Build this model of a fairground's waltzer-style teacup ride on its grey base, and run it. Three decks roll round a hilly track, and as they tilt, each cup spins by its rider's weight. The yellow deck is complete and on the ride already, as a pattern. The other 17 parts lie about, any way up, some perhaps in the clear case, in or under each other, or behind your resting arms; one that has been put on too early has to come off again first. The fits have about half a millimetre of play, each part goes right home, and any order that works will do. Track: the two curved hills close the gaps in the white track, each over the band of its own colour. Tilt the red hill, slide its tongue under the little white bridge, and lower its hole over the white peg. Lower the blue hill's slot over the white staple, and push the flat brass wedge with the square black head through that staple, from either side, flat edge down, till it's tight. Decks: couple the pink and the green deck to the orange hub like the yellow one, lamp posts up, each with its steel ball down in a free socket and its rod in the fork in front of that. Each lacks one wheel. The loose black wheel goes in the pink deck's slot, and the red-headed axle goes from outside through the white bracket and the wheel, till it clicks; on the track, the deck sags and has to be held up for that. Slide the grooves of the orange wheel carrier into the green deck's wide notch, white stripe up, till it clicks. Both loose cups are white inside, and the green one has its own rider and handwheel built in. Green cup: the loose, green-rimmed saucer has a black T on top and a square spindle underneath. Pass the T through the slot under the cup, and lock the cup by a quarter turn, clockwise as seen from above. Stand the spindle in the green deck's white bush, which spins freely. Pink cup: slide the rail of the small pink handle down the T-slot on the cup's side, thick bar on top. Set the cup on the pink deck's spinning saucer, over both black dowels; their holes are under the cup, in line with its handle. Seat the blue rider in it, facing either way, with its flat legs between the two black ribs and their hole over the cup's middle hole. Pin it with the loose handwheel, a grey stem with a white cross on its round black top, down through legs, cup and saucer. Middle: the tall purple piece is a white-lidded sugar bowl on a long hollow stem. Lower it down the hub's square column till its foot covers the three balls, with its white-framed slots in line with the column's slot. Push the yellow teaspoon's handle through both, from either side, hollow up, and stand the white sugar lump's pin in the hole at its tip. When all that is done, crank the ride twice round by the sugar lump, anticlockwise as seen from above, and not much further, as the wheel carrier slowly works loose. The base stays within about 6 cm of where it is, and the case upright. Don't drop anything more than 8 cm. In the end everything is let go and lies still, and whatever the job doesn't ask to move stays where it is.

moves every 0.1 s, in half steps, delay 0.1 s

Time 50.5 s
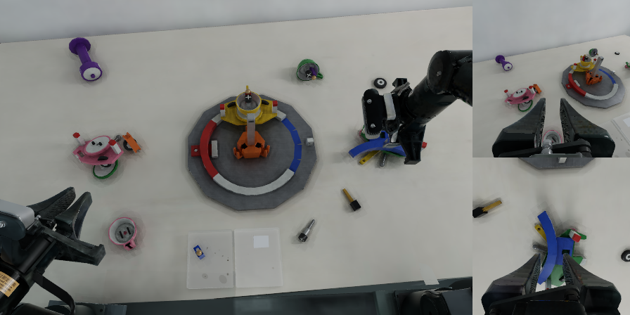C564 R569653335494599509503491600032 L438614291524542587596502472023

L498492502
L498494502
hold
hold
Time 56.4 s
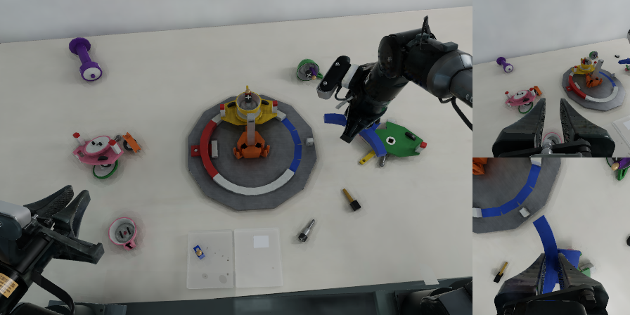C564 R551650343495599510560495580017 L438613291524540588596501473022

R449496511498548504490
R449500511498550504490
R449502510498550504490
R450506508498550504490
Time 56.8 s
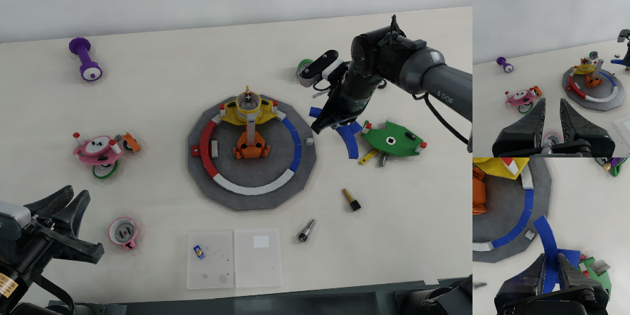C564 R543651344496599509579498561017 L438613291524540588596501473022

R448508507498550502490
R446510505498550502490
R448512503498548502490
R466504502500534502490
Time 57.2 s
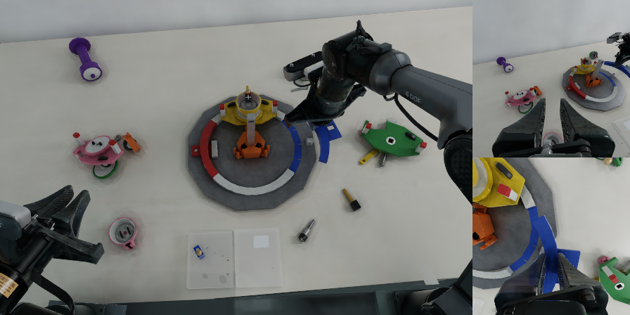C564 R534655345497600509593499538017 L438613291524540588596501473022

R470502503500530502490
R470502505502526502490
R470502505502526502490
R480500505502518502490
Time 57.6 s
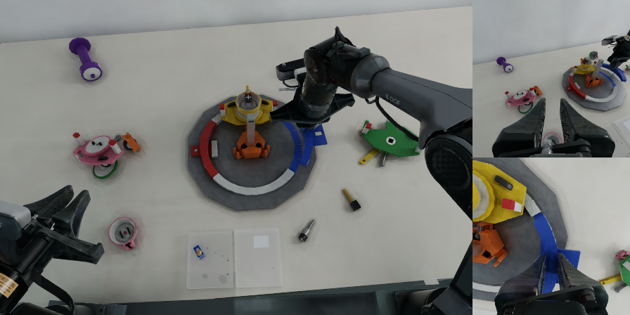C564 R529657345498600508598500522017 L438613291524540588596501473022

R486502505502512502490
R490502507504508500490
R490504509504506502490
R490502509504506502490
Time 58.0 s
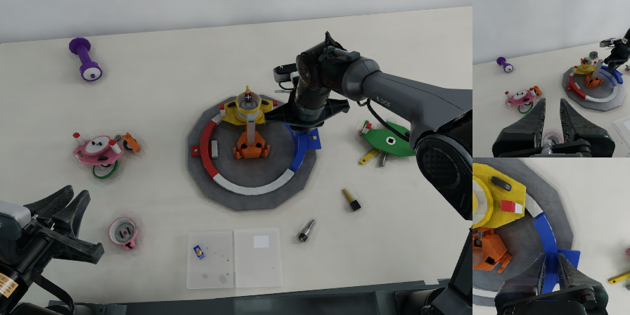C564 R527659344499600507599500515017 L438613291524540588596501473022

R494504508
R496508508
R496508506
R496504504
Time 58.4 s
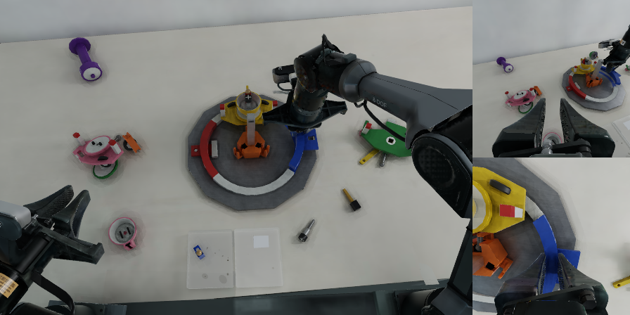C564 R526661345498600508599501514017 L438613291524540588596501473022

hold
R498496504
R498496504
R498494504
R498496502
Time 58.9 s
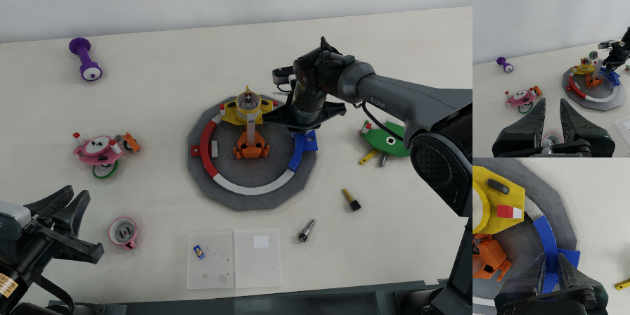C564 R526662345498600508599501513017 L438613291524540588596501473022

R498496502
R500496502
R500496502
R500496502
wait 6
R500496500502498498490
R500492498504494498490
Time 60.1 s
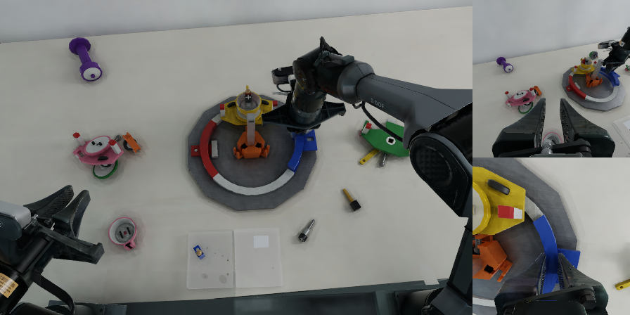C564 R526662345499600508599500513017 L438613291524540588596501473022

R500494498504496498490
R500496496
R500502494
R500504494
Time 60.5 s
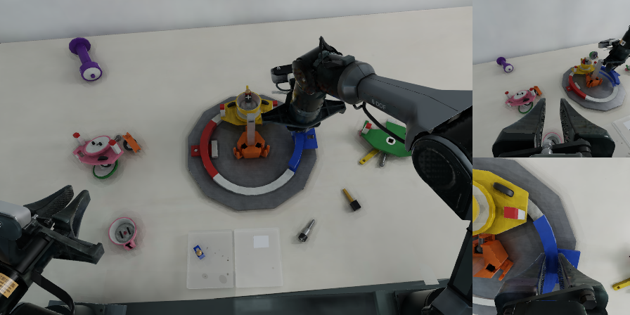C564 R526660345499599511599499515017 L438613291524540588596501473022

R500504496
R502502496
R502502496
hold
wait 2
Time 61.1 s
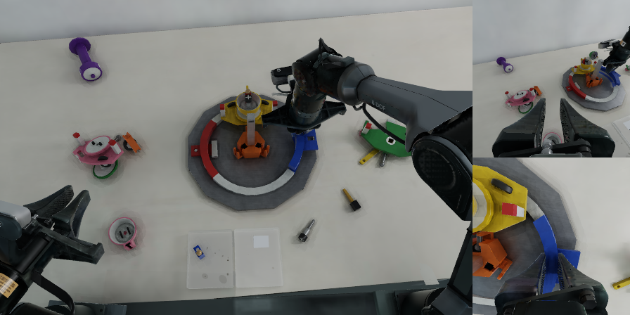C564 R526661345499599510599499515017 L438613291524540588596501473022

hold
R500502498
R500506496
R500508496
R500508498
R500508500
R500508500
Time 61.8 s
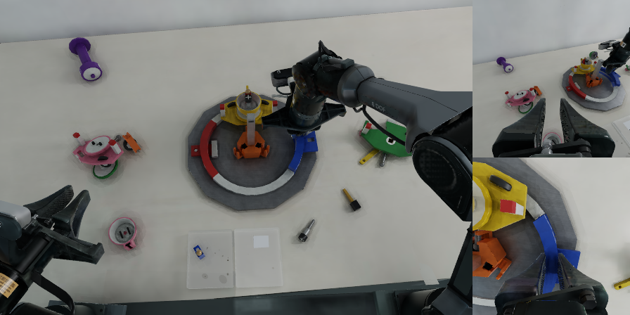C564 R526662344499599510599499515017 L438613291524540588596501473022

R500508500
R502506500
R502506498
R502506498
R502506498
R502506498
R502506498
R502506498
R502504500
R500504498
R500504498
hold
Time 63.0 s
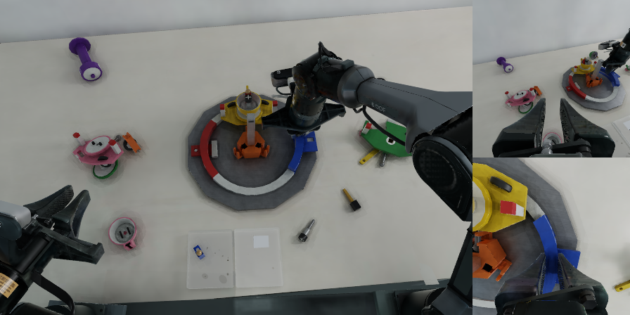C564 R526662344499599511599499515017 L438613291524540588596501473022

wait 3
R502506500
R504512502
R502516502
R500516502
R500514502
R500514502
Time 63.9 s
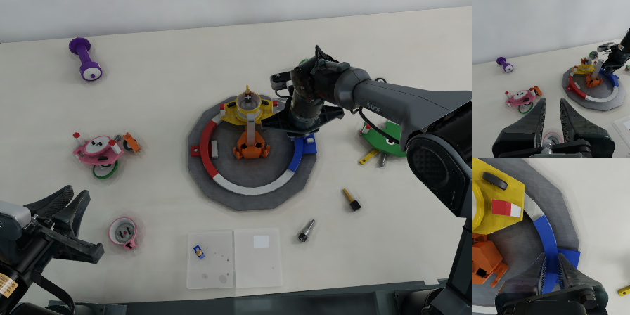C564 R526665344500599510599499516017 L438613291524540588596501473022

R500508500
hold
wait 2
R502502502500500500514
R500502502500500500511
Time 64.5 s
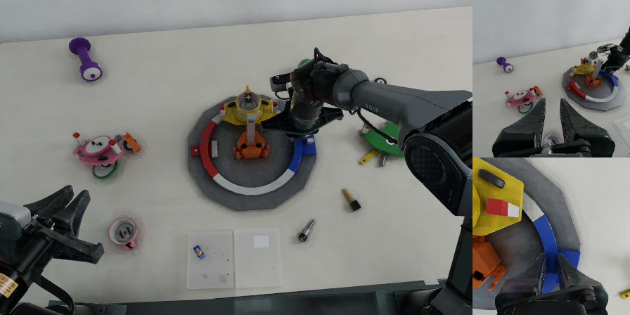C564 R526666344500599510599499516018 L438613291524540588596501473022

R500502500500500500507
hold
R500496504
R500494504
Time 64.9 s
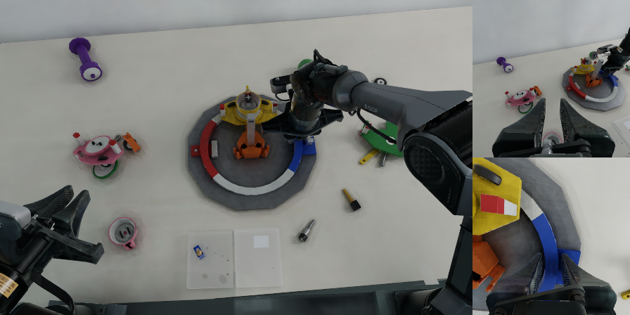C564 R526667344500600510599499516027 L438613291524540588596501473022

R498482500
R498468496
R504450490498498498500
R511434487
R528438467500492500500
R541450448500488500500
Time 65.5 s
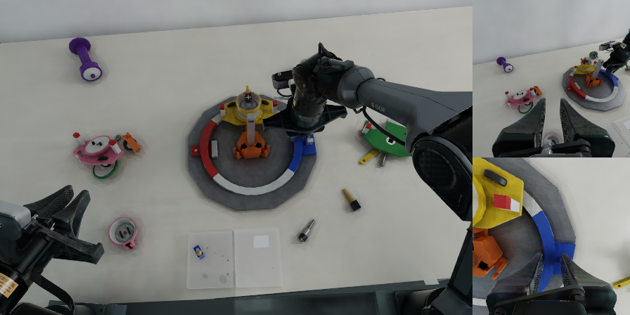C564 R527661343500600510599498516027 L438613291524540588596501473022

R549464440500486500500
R551476434498486500500
R549480434500486502500
R547482434500486502500
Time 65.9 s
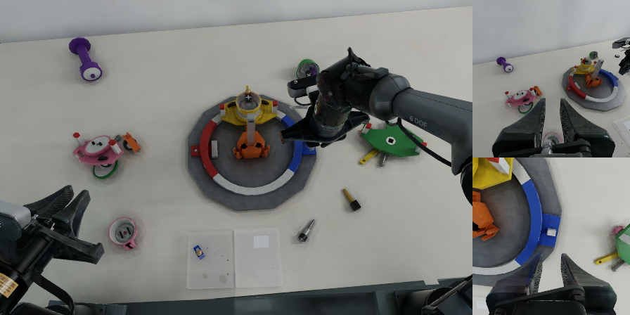C564 R536656333501600509597497523027 L438613291524540588596501473022

R530486455502490502500
R530492453502490502500
R535494446502488502500
R543496434500486502500
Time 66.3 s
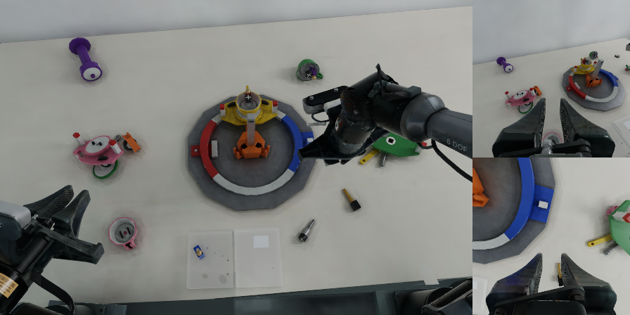C564 R542654323500600508596497529027 L438613291524540588596501473022

R528496453500490502500
R526498455500492502500
R524500455502492502500
R526502451502490502500
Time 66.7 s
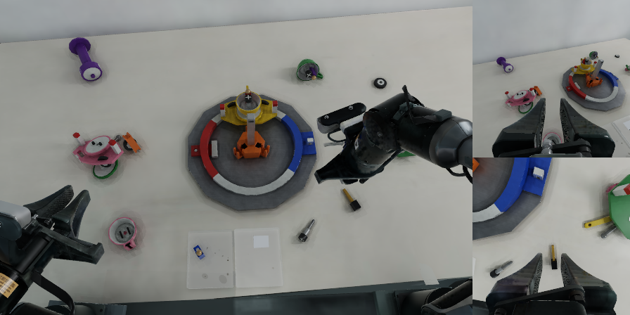C564 R549654314500600508594497534027 L438613291524540588596501473022

R522504457502492502500
R518502467502494502500
R511506477502494502500
R507510484
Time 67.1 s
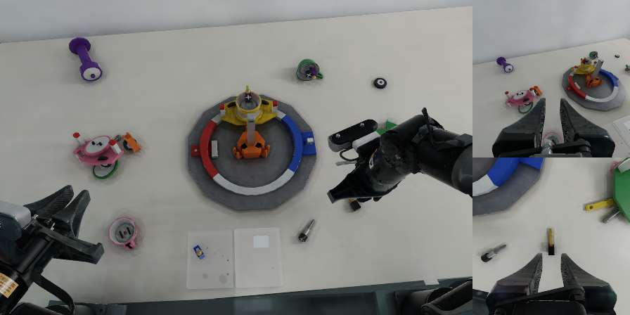C564 R553655307500600508592497538027 L438613291524540588596501473022

R505512488
R504510492
R502510492
R502510492502498502500
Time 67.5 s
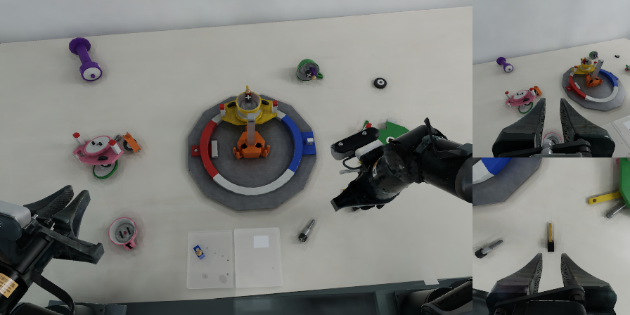C564 R554658305499600508592497539027 L438613291524540588596501473022

R502508492
R502504496
hold
hold
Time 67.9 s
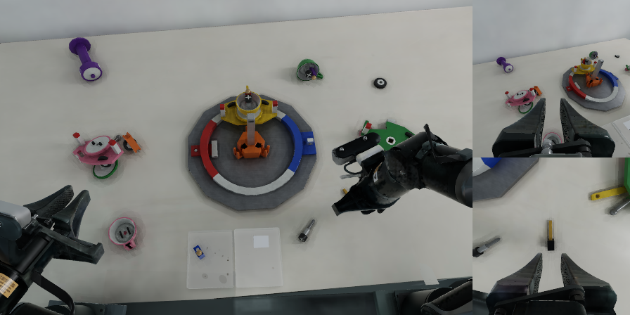C564 R555659304499600508592498540027 L438613291524540588596501473022

hold
hold
hold
hold
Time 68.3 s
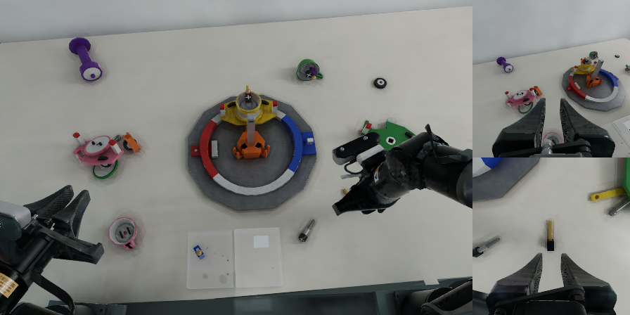C564 R555659304499600508592498540027 L438613291524540588596501473022

hold
hold
R496496504508500506492
R494490508517498513492
R491486512525498515500
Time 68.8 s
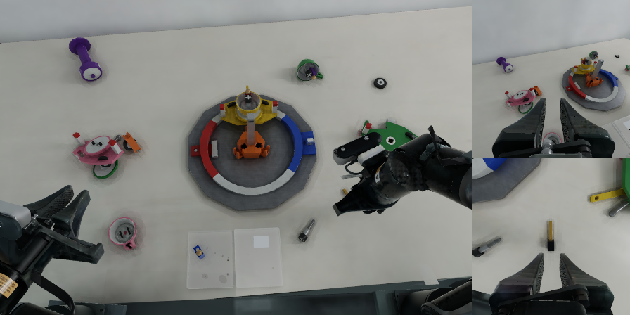C564 R554659304497599511592499540022 L438613291524540588596501473022

R491484516527496515500
R493494516521498511500
R493504514514498507500
R493510512510500504500
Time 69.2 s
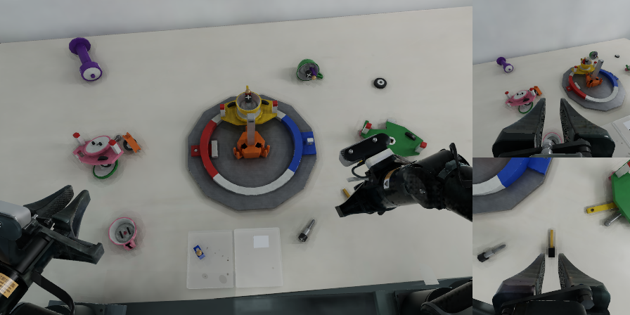C564 R553657306489597524591500541020 L438613291524540588596501473022

R495514512508500504500
R498512508
R498510504
R498508500
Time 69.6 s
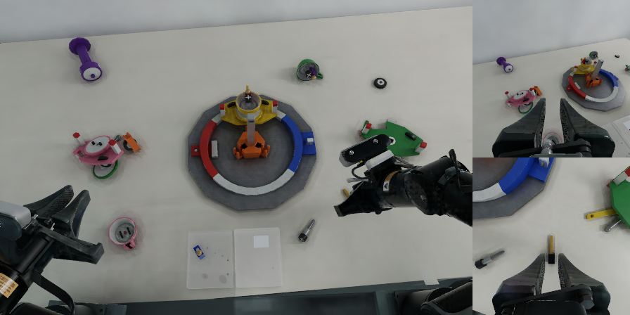C564 R553658308486595528591501541020 L438613291524540588596501473022

R500506500
R500506500
R500506498
R500504500
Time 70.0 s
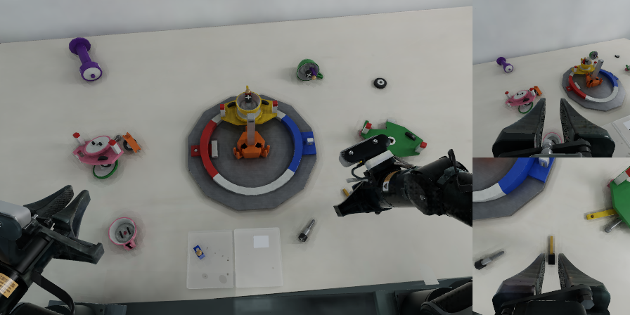C564 R553659308486595528591501541019 L438613291524540588596501473022

hold
hold
hold
hold
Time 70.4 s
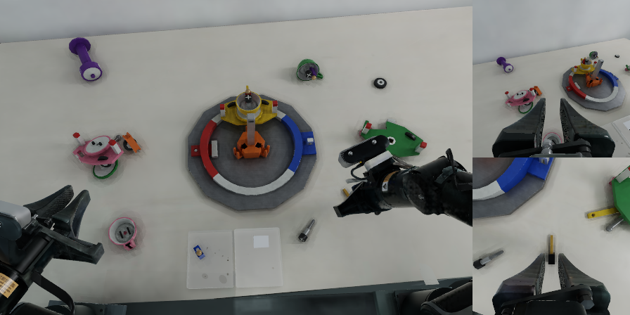C564 R553659307487595527591501541019 L438613291524540588596501473022

hold
R498508506
R496518508
R496524510
R498526510
R498530506
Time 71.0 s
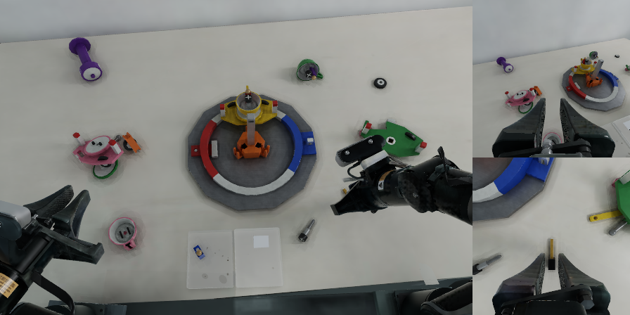C564 R552662309487595528591501541019 L438613291524540588596501473022

R498530506
R500522502
R500518502
R500518500
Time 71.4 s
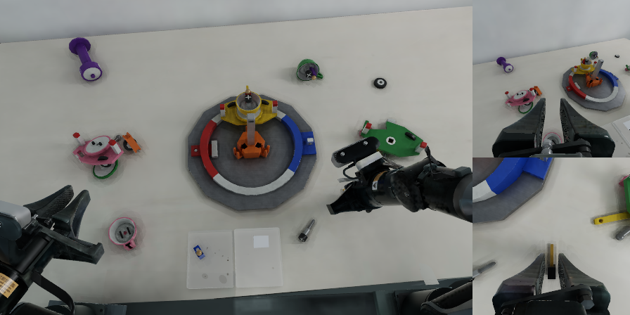C564 R551666311486595528591501541019 L438613291524540588596501473022

R500520500
R502518500
R502516500
R502514498
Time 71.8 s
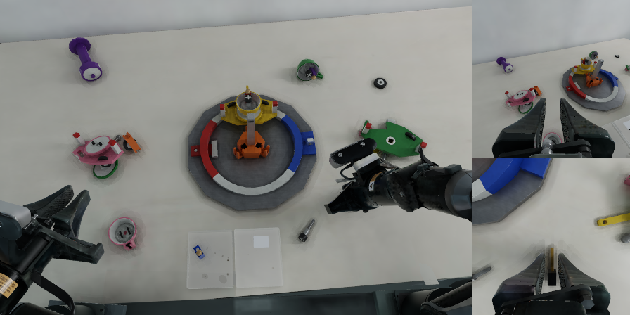C564 R551668311486595528591501541019 L438613291524540588596501473022

R502510496
R502506496
R502504496
R502504494
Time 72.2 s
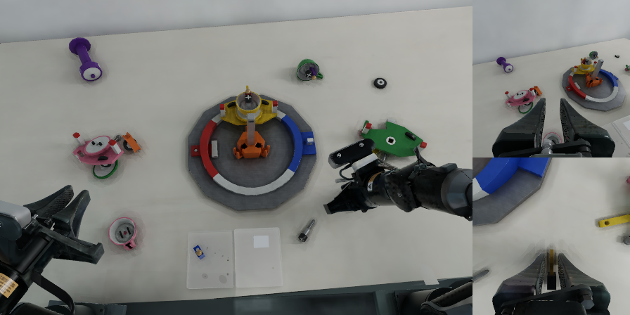C564 R551669312486595528591501541019 L438613291524540588596501473022

R502502494
R502502494
R502502496
hold
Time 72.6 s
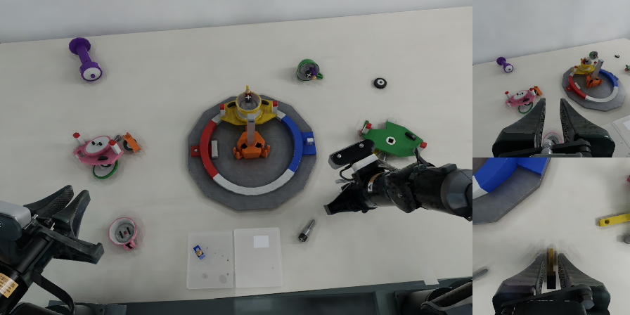C564 R551670311487595528591501541019 L438613291524540588596501473022

hold
hold
R500500498500498500481
R500500500500500500481
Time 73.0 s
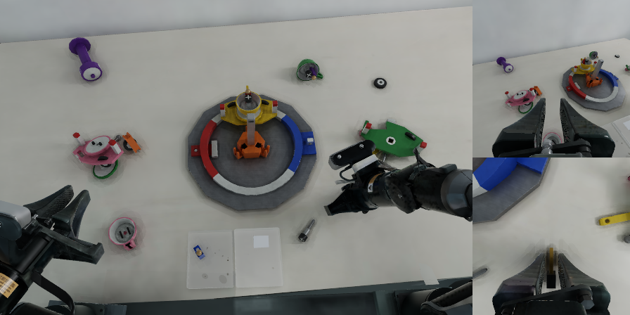C564 R551670311487595528591501541013 L438613291524540588596501473022

R500500500500500500495
hold
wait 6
R498488500 L507490516504504504500
R498478498 L514478533507508510500
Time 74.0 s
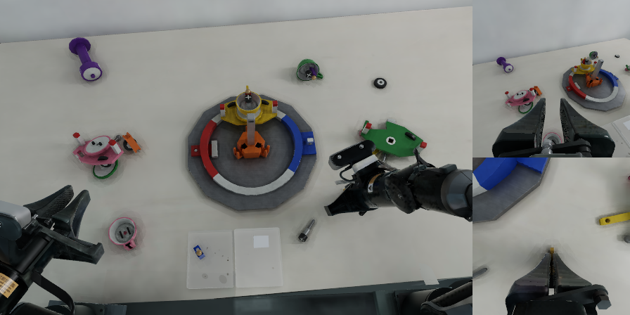C564 R551670311487595527591501541004 L438613292524540588596502473022

R500462496498502500497 L529468554513514517500
R502450498496506502497 L539464564515518521500
R500452500496506502497 L539468558515516519500
R500466494492516506497 L547474556515520519500
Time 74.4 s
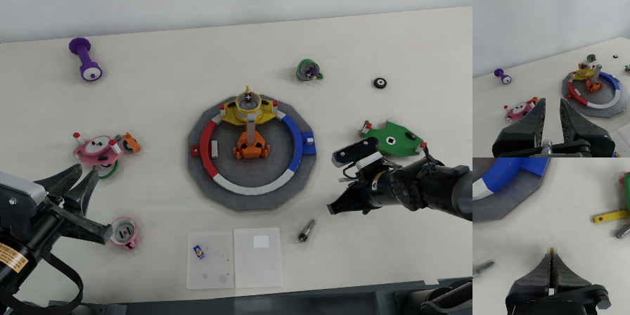C564 R552665310487596526592501540004 L443609299527537589594510467022

R502480490488524509497 L555478557515522519500
R503486488485526511497 L555482553515522517500
R501490488485530513497 L564488549515524517500
R499492488485530513497 L572492548515526517500
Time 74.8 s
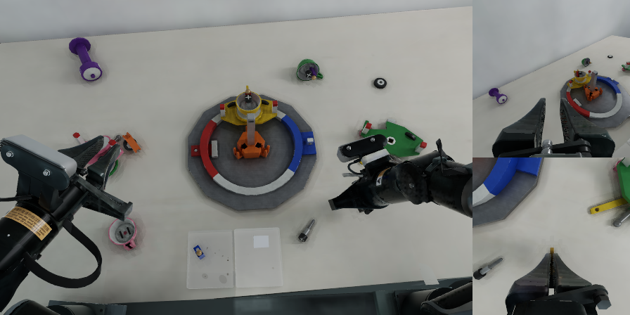C564 R552663308486597521595507530004 L451606308534534588588521458022

R497492490487528513497 L568496541513526515500
R497492490485530513497 L572500536513526513500
R495492490485530513497 L577506532511528513500
R495492490485528513497 L573508528509528510500
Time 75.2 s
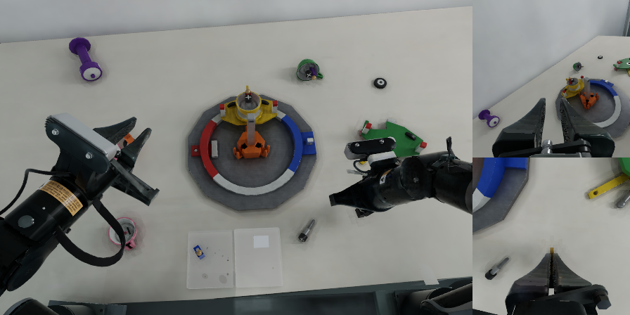C564 R552663306484597516598514514004 L462605315544531584579531447022

R493492490485528513497 L577512522510530508500
R491490490485530515497 L581520516508530506500
R490490492485528515497 L578520512506528504500
R488490491485530515497 L578522506506528504500
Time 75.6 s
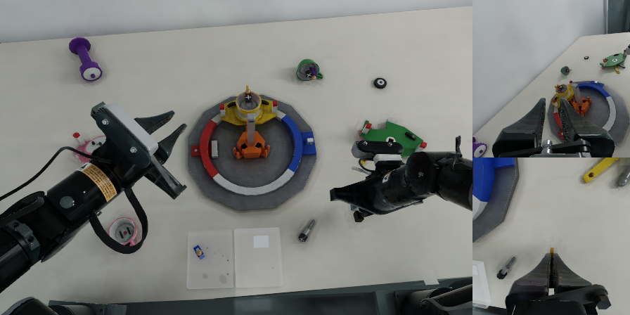C564 R552663303479597511598521498005 L474609318556531577568537436022

R486490491483530515497 L580526502506530504500
R486490491485528515497 L576528500506530504500
R484488491485528515497 L576532494506532502500
R484488491483528517497 L579536490504532502500
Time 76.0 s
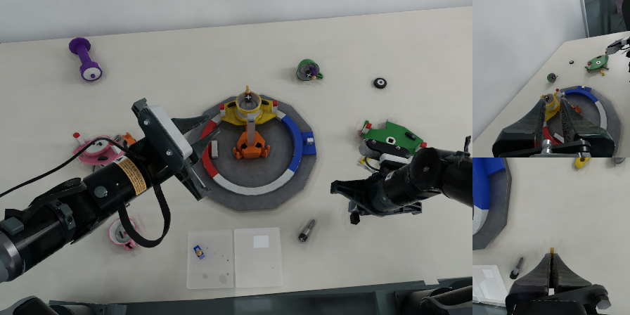C564 R550662302474596508594527481005 L487613319567530568556540427022

R484488491483526515497 L573534486504530502500
R482486493483526517497 L571538480502532500500
R480486495483528517497 L571542476502532500500
R480486497485526517497 L565540475500530500500
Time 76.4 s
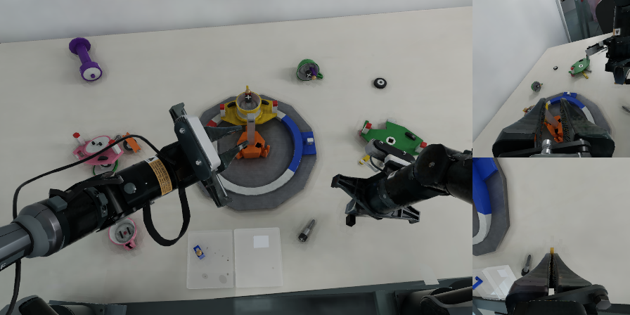C564 R548661300468595504588532465005 L499619316577530556542541419022

R480484497485526517497 L564542469498530498500
R480484497483526519497 L564546463498532498500
R480484497483524519497 L558544463498530498500
R478482499483526519497 L556546459496532496500
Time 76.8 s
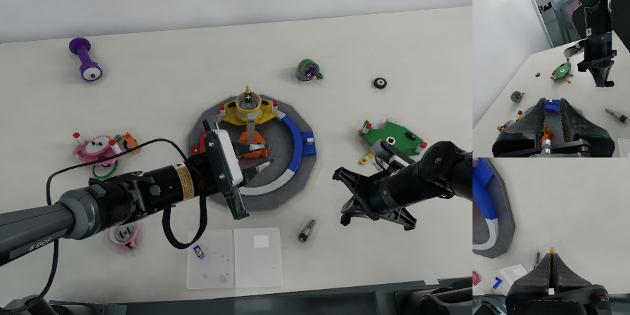C564 R546660300461592503579535450005 L509626311586530541528539412022

R476482501483528521497 L554548453494532496500
R478482503483526519497 L548544454494530496500
R476478505483528523497 L552538467496522496500
R472474505481530525497 L555532481498516496500
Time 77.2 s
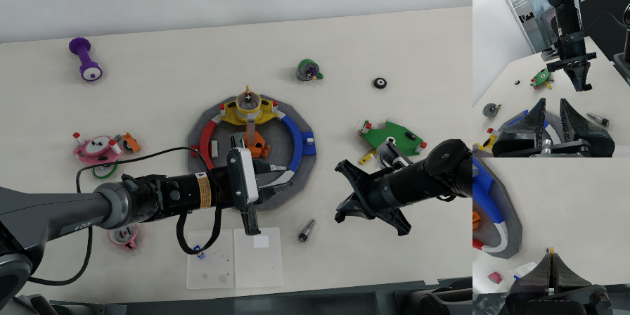C564 R544658300453588503567538436005 L518634305592529525514535408022

R470468508479534529497 L539520490498508498500
R469466512478536531497 L518510497
R469464516478536533497 L504504502
R469460520480534533497 L500504504
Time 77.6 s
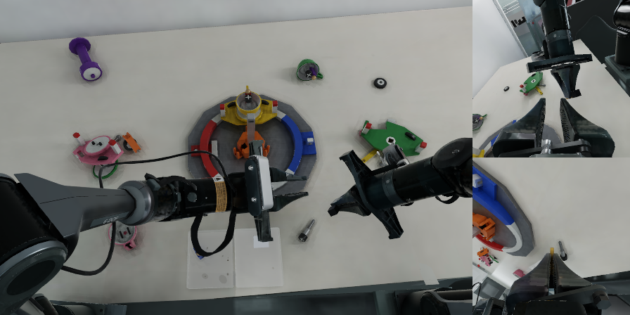C564 R540654301442582504548538421005 L523637302594529519509535407022

R473460523480532533497 L500504504
R477460521484530531497 L500504504
R479464519487524525497
R483470517489518521497
